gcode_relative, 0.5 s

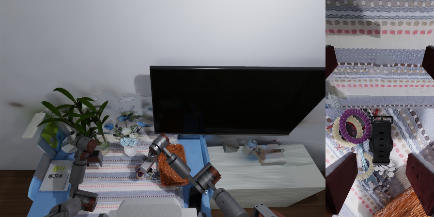R 440 56 97, 13 16 -98, 80 -60 0, 46. L 463 432 86, -1 0 -100, -2 -100 0, 84. Camera -51 -37 1222, 67 -1 -75, -2 -100 -1

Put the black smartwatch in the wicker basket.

T1 G91 G1 X3.7 Y6.5 Z-11.5 A0.0 B0.0 C0.0 S45.1
